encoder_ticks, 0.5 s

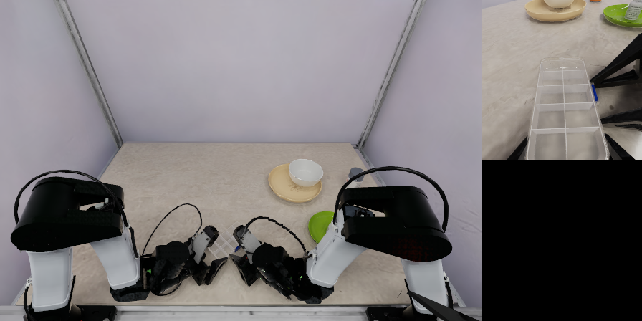R joints 78 120 38 50 30 16, 182 6 14, 65 61 -45, -69 73 -1, 47. L joints -70 113 18 66 -23 -10, 181 74 15, 62 -65 -45, -73 -68 -2, 66. Camera -175 0 653, 77 0 -63, 0 -100 0
2934,3416,2481,2612,2389,2236,47,1246,3335,2250,2802,1789,1932,66

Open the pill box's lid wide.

2926,3414,2466,2635,2369,2224,42,1253,3339,2247,2808,1783,1935,60
